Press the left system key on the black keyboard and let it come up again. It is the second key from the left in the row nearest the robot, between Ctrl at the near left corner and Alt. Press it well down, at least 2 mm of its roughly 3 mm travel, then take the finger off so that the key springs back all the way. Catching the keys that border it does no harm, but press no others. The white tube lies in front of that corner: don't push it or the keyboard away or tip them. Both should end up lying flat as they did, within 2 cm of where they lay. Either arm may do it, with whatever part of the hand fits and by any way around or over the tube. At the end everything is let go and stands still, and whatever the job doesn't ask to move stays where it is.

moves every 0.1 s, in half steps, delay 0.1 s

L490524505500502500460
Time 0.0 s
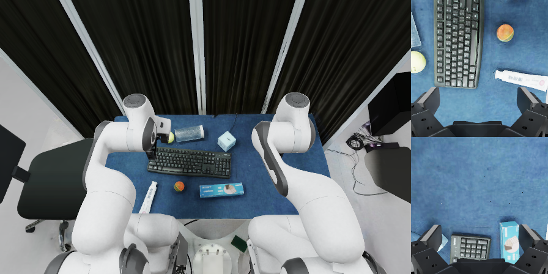C561 R569731366501600504499504400085e567651244 L445734367501600501496501400085e442650248

L478550510500502500460
L470570516500502500460
L472568517500502500460
L475562515500504500460
L483540509500502500460
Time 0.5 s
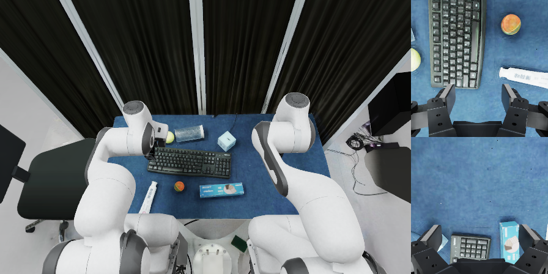C561 R569731366501600504499504400085e567651244 L440747369501600500494501400047e442647254

L483542509500502500460
L482550511500502500467
L476572512500502500477
L484548510502502501487
L487540509502502501500
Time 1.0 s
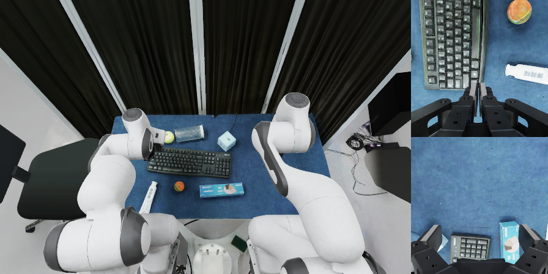C561 R569731366501600504499504400085e567651244 L435761371501600500493500400002e441644265

L485548508
L479574508499504502500
L487550509
L491540508
L490542505
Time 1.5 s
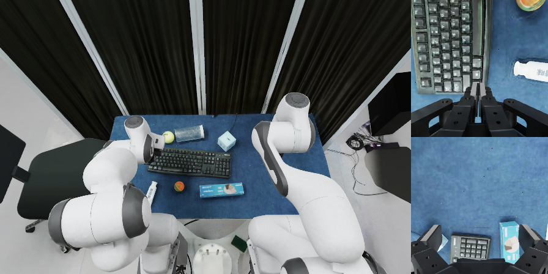C561 R569731366501600504499504400085e567651244 L432774373500600500490500400001e441642278

L488556505498502499499
L489546507
L493524508
L496520505
L499522502
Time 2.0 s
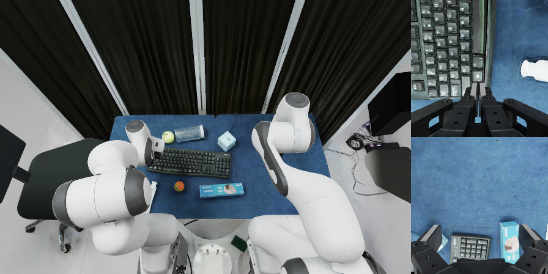C561 R569731366501600504499504400085e567651244 L430784374500600499490499401001e440642289

L499522502
L499518502500502500499
L499514502
L499514502
L499516502
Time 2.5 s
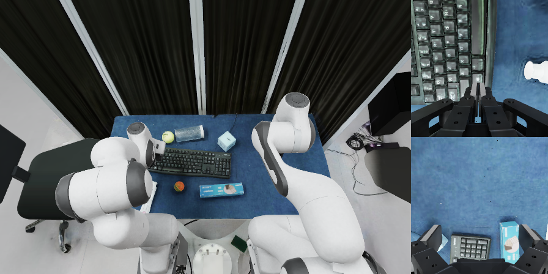C561 R569731366501600504499504400085e567651244 L430788374500600499489499401001e440643294

L499512502
L499506502
hold
hold
hold
L499506502
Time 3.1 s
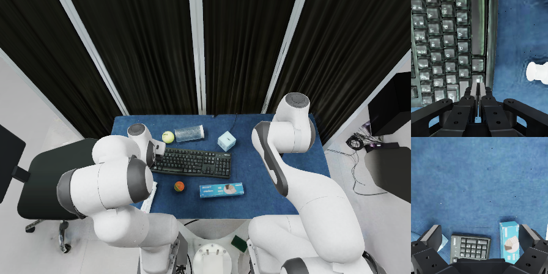C561 R569731366501600504499504400085e567651244 L430790374500600499489499401001e440643296

L499512502
L499514502
L499514502
L499514502
L500514500
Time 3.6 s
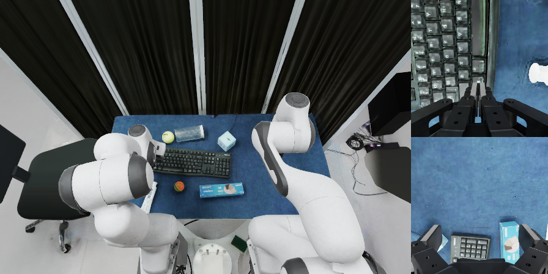C561 R569731366501600504499504400085e567651244 L429793374500600499489499401001e439644299

L500514500
L499512502
L499512502
L499514502
L502514501
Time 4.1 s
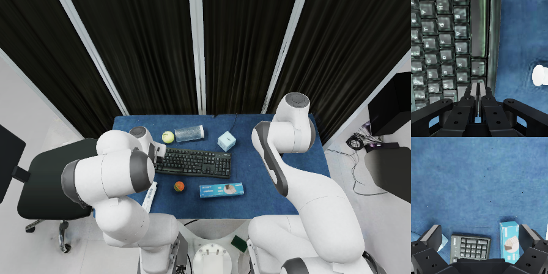C561 R569731366501600504499504400085e567651244 L429796374500600499489499401001e439645303

L500514500
L500514500
L499514502
L501512502
L501512502
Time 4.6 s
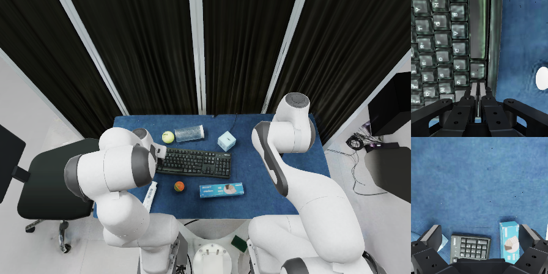C561 R569731366501600504499504400085e567651244 L429800374500600499489499401001e439646307

L502510501
L500512500
L502512501
L500500500
hold
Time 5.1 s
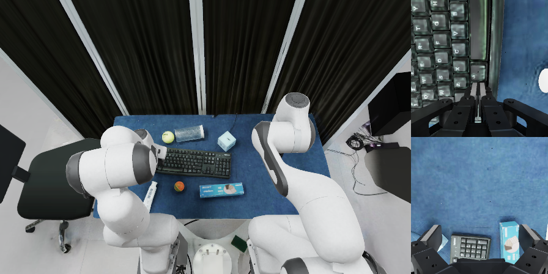C561 R569731366501600504499504400085e567651244 L429801374500600499489499401001e439646307

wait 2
L500478500
L500456500
L501422498500500500540
L500408494500500500540
L498414493498500499540
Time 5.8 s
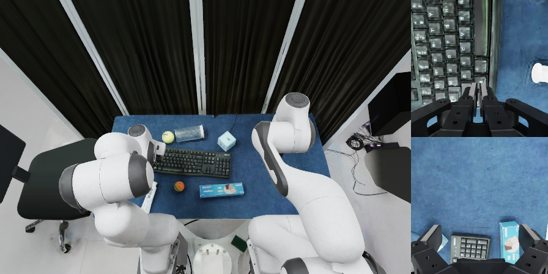C561 R569731366501600504499504400085e567651244 L430787375500600500488500401014e440644296

L497426495498500501540
L499452498498500501540
L499466498499498502540
L499488496499498502540
L499496498499500502534
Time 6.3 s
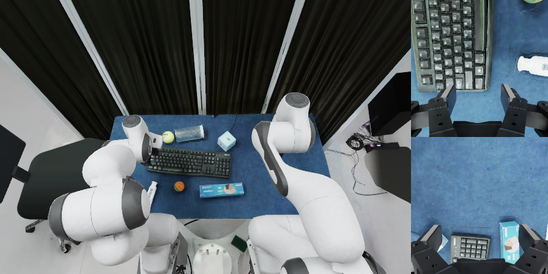C561 R569731366501600504499504400085e567651244 L429775374500600500489500401060e440642281

L499502498499500502525
L498500499500500500516
L498500499500500500507
hold
hold
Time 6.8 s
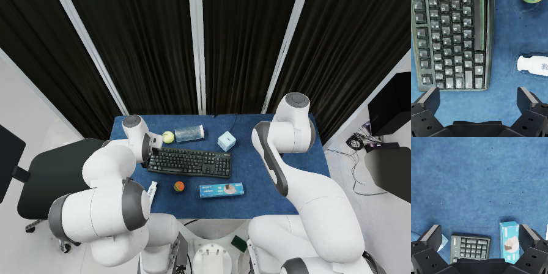C561 R569731366501600504499504400085e567651244 L430775374500600500489500401085e440642280

hold
hold
hold
hold
hold
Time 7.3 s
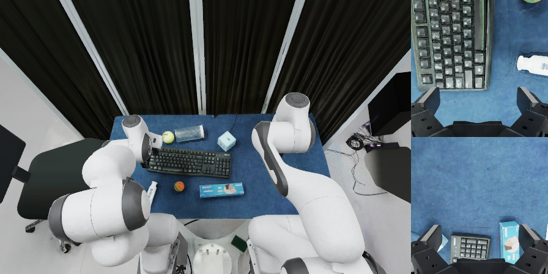C561 R569731366501600504499504400085e567651244 L429775374500600500489500401085e440642280

hold
hold
hold
hold
hold
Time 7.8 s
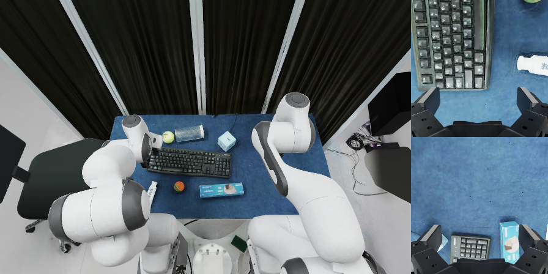C561 R569731366501600504499504400085e567651244 L429775374500600500489500401085e440642280

done
